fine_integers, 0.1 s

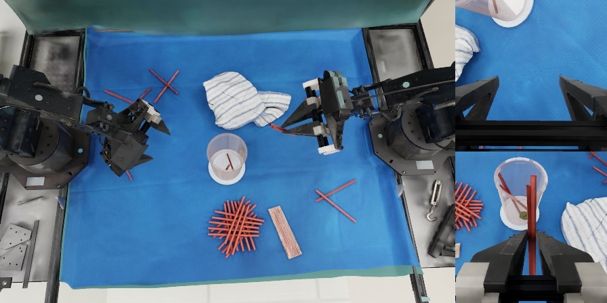R -20 -116 183, -5 82 -57, 99 13 10, 8. L -26 175 126, -5 -54 -84, -68 63 -37, 67. Camera -271 28 795, 32 -2 -95, -4 -100 1
-1986,-11632,18254,-14868,-17982,-8896,797,-2595,17549,12585,10090,-26037,7372,6689

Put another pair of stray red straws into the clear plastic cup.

-2578,-8066,20934,-14157,-16506,-9674,0,-1994,19984,10738,9658,-27210,6234,6760
